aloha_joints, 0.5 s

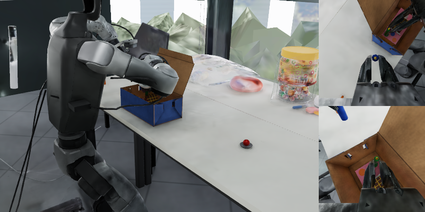R joints -67 -39 61 -20 85 47 -26, 273 55 68, 39 63 -67, 85 -53 0, 11. L joints -52 94 -33 -23 -69 56 -35, 264 174 126, 30 -43 -85, -81 -59 1, 14. Camera -351 -951 479, 52 77 -37, 83 -56 -1
[-0.908, 1.639, -0.575, -0.403, -1.199, 0.977, -0.609, 0.17, -1.178, -0.678, 1.066, -0.341, 1.490, 0.813, -0.461, 0.13]

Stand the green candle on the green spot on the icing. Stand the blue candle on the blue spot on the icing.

[-0.908, 1.639, -0.575, -0.403, -1.199, 0.977, -0.609, 0.00, -1.168, -0.681, 1.073, -0.338, 1.477, 0.805, -0.447, 0.28]
